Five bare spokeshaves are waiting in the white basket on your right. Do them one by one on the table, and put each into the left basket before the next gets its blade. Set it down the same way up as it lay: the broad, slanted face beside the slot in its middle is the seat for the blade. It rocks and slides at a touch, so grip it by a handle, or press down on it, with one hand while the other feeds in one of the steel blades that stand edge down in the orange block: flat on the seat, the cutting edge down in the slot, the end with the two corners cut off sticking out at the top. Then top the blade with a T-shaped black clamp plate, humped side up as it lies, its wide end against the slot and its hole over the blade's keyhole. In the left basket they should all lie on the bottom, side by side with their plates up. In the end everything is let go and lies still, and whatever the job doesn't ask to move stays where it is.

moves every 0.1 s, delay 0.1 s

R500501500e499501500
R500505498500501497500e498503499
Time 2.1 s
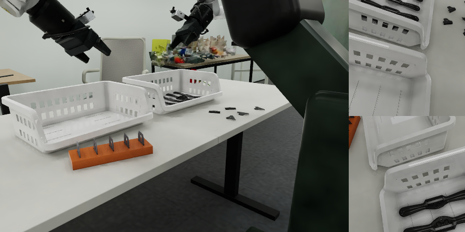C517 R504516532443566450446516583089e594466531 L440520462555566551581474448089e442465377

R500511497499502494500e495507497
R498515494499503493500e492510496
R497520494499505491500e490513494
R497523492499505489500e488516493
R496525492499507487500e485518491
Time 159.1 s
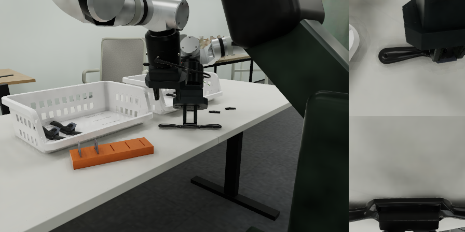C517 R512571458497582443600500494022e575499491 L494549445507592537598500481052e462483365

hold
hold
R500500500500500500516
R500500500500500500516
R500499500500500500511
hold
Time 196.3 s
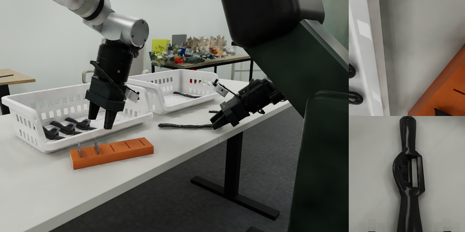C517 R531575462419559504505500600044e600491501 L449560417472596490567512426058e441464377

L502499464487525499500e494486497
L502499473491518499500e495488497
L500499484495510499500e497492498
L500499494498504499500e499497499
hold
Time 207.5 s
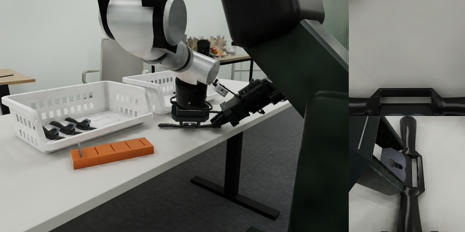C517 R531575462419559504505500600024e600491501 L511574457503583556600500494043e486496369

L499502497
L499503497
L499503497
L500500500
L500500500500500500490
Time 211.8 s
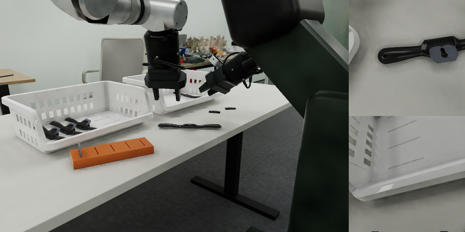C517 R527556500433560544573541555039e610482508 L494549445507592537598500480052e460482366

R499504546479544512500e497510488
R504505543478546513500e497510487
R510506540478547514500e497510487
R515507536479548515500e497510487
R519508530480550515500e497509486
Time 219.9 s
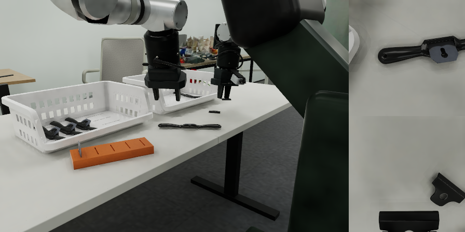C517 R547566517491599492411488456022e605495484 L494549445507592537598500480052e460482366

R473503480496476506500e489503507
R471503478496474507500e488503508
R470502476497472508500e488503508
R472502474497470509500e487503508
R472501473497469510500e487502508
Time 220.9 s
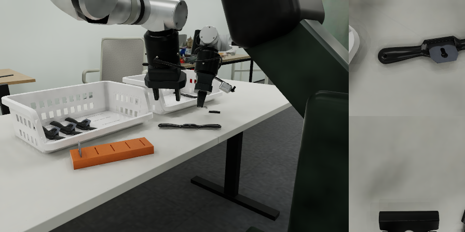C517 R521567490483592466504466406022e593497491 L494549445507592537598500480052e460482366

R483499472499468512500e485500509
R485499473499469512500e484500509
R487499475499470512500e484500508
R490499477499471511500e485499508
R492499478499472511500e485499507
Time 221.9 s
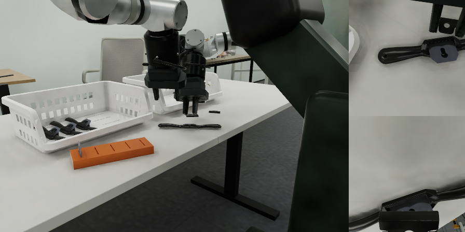C517 R512567466492584447592486464022e580497498 L494549445507592537598500480052e460482366

R499501489500483508500e492498504
R500501492499485507500e492498504
R500501494499488505500e493498504
R500501495500491504500e494499503
R499501496500494503500e496499502
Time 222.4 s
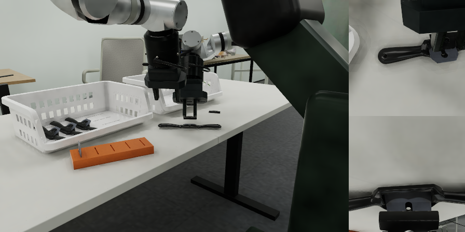C517 R512567461496583444600498491022e576496500 L494549445507592537598500480052e460482366

R500500498500496502500e498499501
Re499500500
hold
hold
hold
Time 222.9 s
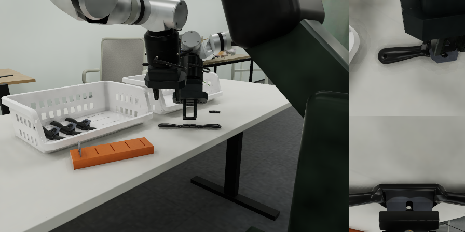C517 R512567461497583444600500496022e575496500 L494549445507592537598500480052e460482366

hold
R499505497e498501497
R499513493499501500500e497503493
R500515491e497503492
R502509494e499502495
R501503498
hold
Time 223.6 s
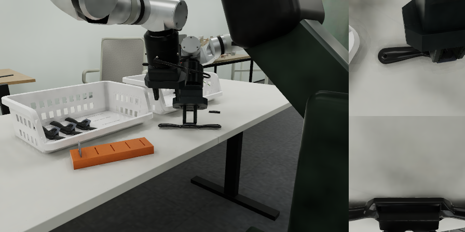C517 R512571458497582443600500495022e574497498 L494549445507592537598500480052e460482366

hold
hold
R499500500501500500516
R500500500501500500516
R500499499500500500511
hold
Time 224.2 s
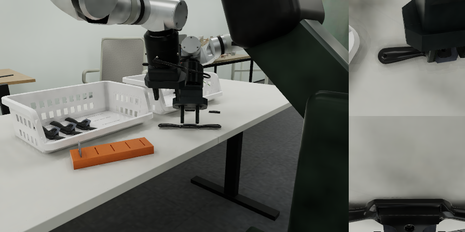C517 R512572458497583444600500495036e574496499 L494549445507592537598500480052e460482366

R500495503
R500491506
R500482508
R500476508
R502472517504494503500
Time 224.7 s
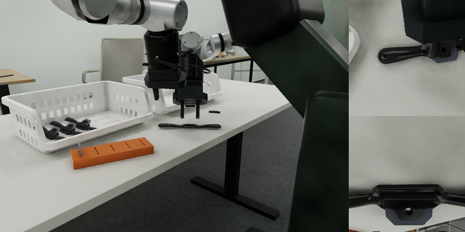C517 R512565460497583444600500495037e576495502 L494549445507592537598500480052e460482366

R504470526509488506500
R504469534511486508500
R504470538511485508500
R505470542511485508500
R505469542511486508500
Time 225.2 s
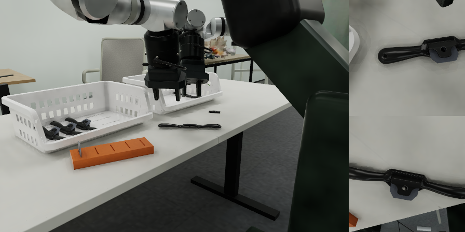C517 R514551474498590456598510517037e579489512 L494549445507592537598500480052e460482366

R506469544511486507500
R506469545511486507500
R503481529507492504500
R502494511502498501500
hold
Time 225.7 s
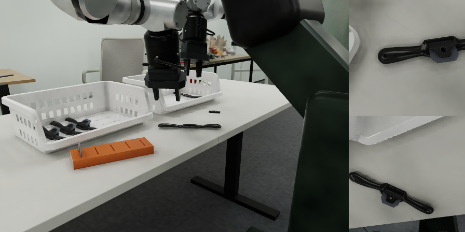C517 R517539491496595469591516539037e582480523 L494549445507592537598500480052e460482366

hold
R500502503500499500500e499499501
R499508509501497501500e498495505
R499517519503494501500e497490509
R501524532505491501500e496485513
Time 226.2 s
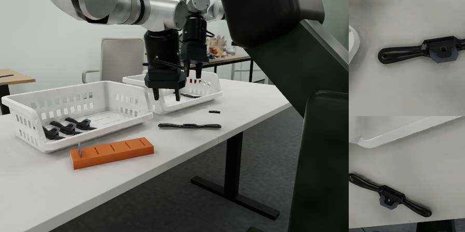C517 R516542494496595469589517542037e582478524 L494549445507592537598500480052e460482366

R502528545507490502500e496481516
R505530559509490503500e496477517
R509528572512490503500e497475517
R513523583514491503500e498475516
R515515587516491503500e498475514
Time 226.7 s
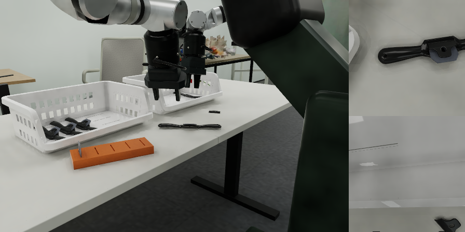C517 R518556520495598483578515561037e580469531 L494549445507592537598500480052e460482366

R517507587516492502500e499477512
R517500578515494501500e499480510
R515497563513496501500e500484507
R510496539508497500500e500490504
R504497516e499496502
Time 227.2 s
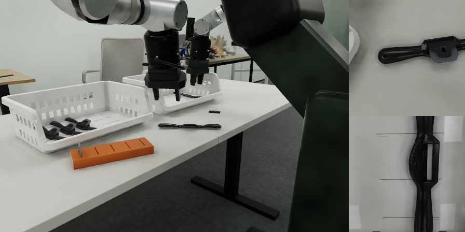C517 R527559558492599507569500573037e580459536 L494549445507592537598500480052e460482366

R500499503
hold
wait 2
L501501501500501500500e500501502
L503504502499505501500e499502506
L506508504498510501500e498504512
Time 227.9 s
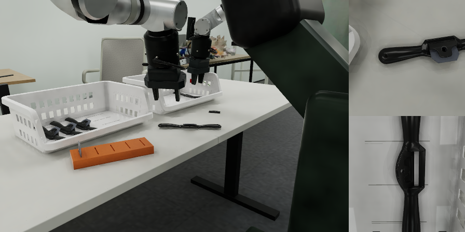C517 R527558559492599508569500573037e580459536 L494550445508593536597501477052e459482368

L509512506497515502500e498506517
L510515509497519503500e497507523
L512517511497523503500e497507527
L512518512497526503500e496506531
L512519513497528504500e497505535
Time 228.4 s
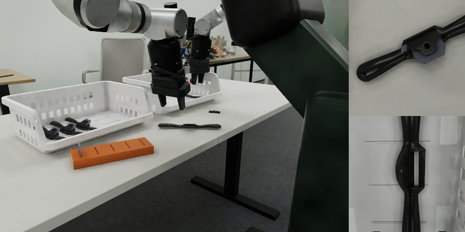C517 R527558559492599508569500573037e580459536 L498557449514595528585503448052e458484377

L510518513497530505500e497504538
L508517514497531504500e498502539
L506515514497530504500e498499540
L503514514497529505500e499497540
L501512514497529505500e501496539
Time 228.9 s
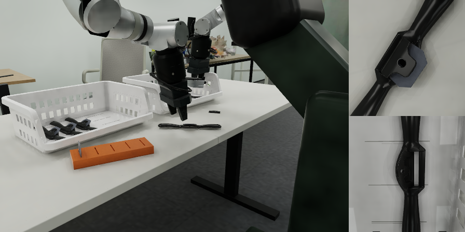C517 R527558559492599508569500573037e580459536 L502566454518598513545503411052e457485395

L498510514497527505500e502495536
L496508513498524505500e502494532
L496506511498521504500e502493527
L496504510498517503500e502494522
L496502508499512503500e502495517
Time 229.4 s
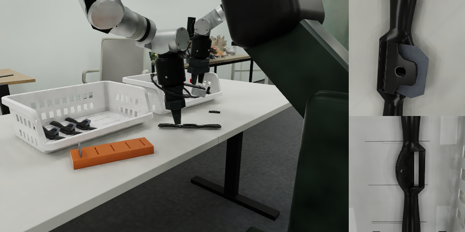C517 R527558559492599508569500573037e580459536 L501570460513599501502501400052e457483411

L498501505500507502500e501497510
Le501499504
hold
hold
hold
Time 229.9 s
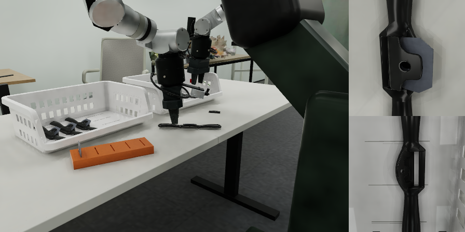C517 R527558559492599508569500573037e580459536 L500571462511599499493500400052e458481415

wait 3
L500502500
L500503500
L500504500
L501503500e498494508
L501503500e497493509
L498503502
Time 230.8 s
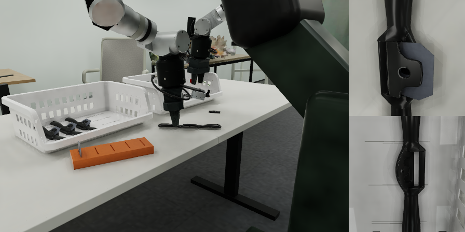C517 R527558559492599508569500573037e580459536 L500572462511599499493500400052e458481416

L499504501
L500503500
L500503500
L500504500e499495507
L501504500e499494509
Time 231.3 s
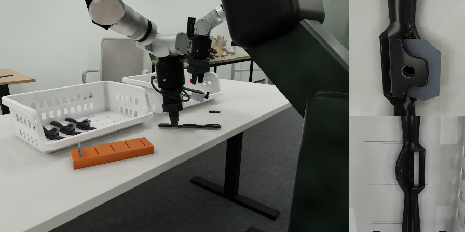C517 R527558559492599508569500573037e580459536 L500574462511599500494500400052e458480418

L499502501
L499502500
L500503500500499500500
L500504500
L501503500e500496506
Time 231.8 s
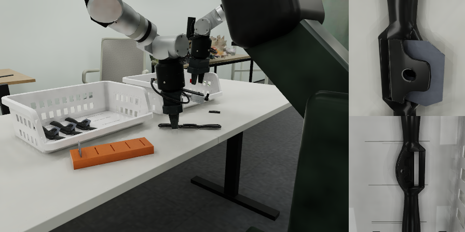C517 R527558559492599508569500573037e580459536 L500575462511599500494500400052e458479420

L500503500e500495507
L499503501
L499504501
L500503500
hold
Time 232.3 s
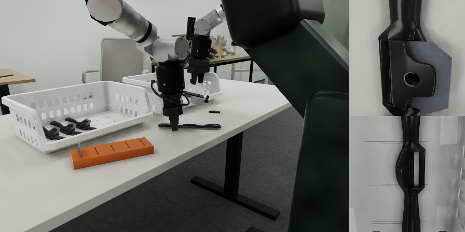C517 R527558559492599508569500573037e580459536 L500577463511599500494500400052e458478422

L501501499
L500502500e500497505
L500502499e500496506
L499501500
L500501500
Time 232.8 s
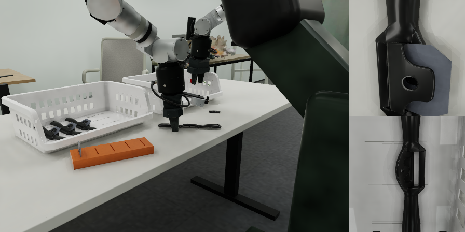C517 R527558559492599508569500573037e580459536 L500577463511599500494500400052e458478423

L500502500
L500500500
hold
L500499500
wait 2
L498500500500499500460
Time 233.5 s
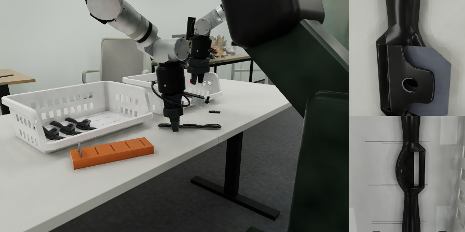C517 R527558559492599508569500573037e580459536 L500577463511599499494500400052e458477423

L498499499499499500460
L499499500500499500461
L499500501500500500480
L500500501500500500480
L500500500500500500480
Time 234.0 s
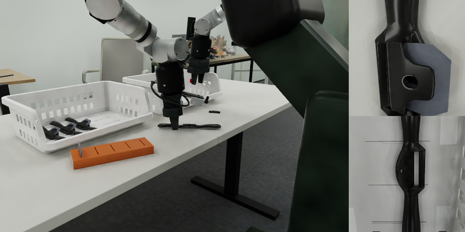C517 R527558559492599508569500573037e580459536 L500577462511599499494500400021e458477423

hold
hold
L500495500
L500491500
L500483502
L500475503
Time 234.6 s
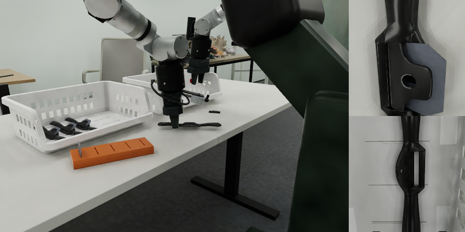C517 R527558559492599508569500573037e580459536 L500575462511599499494499400021e457476422

L493470495501492500490
L486469487501484500490
L479469480500481500490
L479469479500481500490
L477469476500481500490
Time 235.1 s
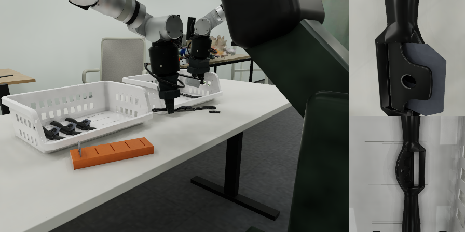C517 R527558559492599508569500573037e580459536 L494560456511599501516499401021e447469415

L477469475500481500490
L474469473500481500490
L474469473501481500490
L473469472501481500490
L473469471500481500490
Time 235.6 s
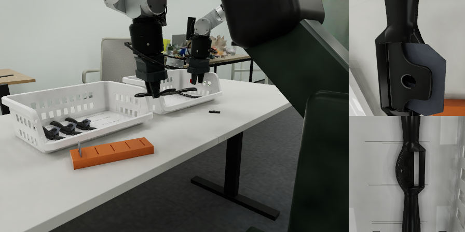C517 R527558559492599508569500573037e580459536 L482545443510599505549500413021e437458397

L483481482500488500490
L494494495500497500490
hold
hold
hold
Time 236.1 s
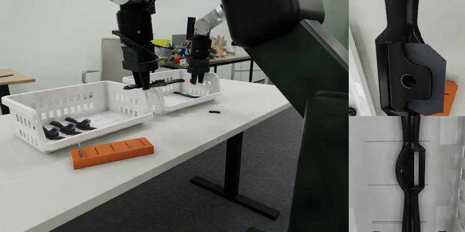C517 R527558559492599508569500573037e580459536 L477539436509599506560499420021e434451387

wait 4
L498500503501498501490e500501500
L494501510501493502490e501505501
L488503518502486502490e503511503
L484504527503478502490e505516504
L479505532504472503490e507521506
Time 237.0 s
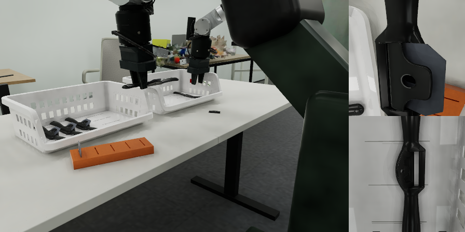C517 R527558559492599508569500573037e580459536 L473539442506599509571503430021e435454388

L477505536504467502490e509524506
L474505534504462501490e511526506
L472505531504458500490e513527504
L471506524504456498490e515528502
L471507517503455496490e516527501
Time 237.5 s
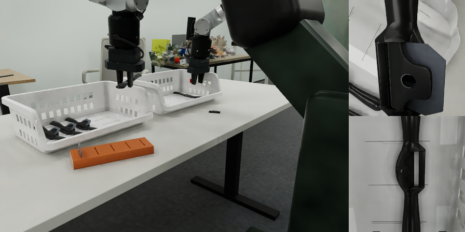C517 R527558559492599508569500573037e580459536 L458541460493598517600507498021e441467391

L472510508501456495490e517526500
L476512501499458495490e517524500
L481513495498462495490e516520499
L486512492498468495490e514516498
L490510491499476496490e511512497
